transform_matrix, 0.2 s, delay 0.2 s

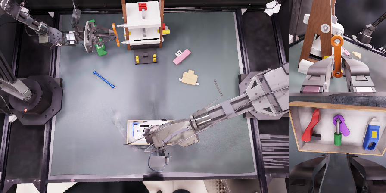R -119 -7 74, 16 0 -99, -4 100 0, 29. L 246 147 104, 7 -100 -1, -92 -7 38, 13. Camera -160 30 802, 21 0 -98, -2 -100 0
right matrix: -0.986 -0.039 0.163 -0.119 -0.039 0.999 0.002 -0.007 -0.163 -0.005 -0.987 0.074; gripper: 0.029
left matrix: 0.377 -0.923 0.073 0.246 0.017 -0.072 -0.997 0.147 0.926 0.377 -0.012 0.104; gripper: 0.013

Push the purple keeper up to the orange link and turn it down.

right matrix: -0.986 -0.039 0.163 -0.119 -0.039 0.999 0.002 -0.007 -0.163 -0.004 -0.987 0.074
left matrix: 0.367 -0.928 0.071 0.245 0.021 -0.068 -0.997 0.147 0.930 0.367 -0.006 0.107; gripper: 0.000
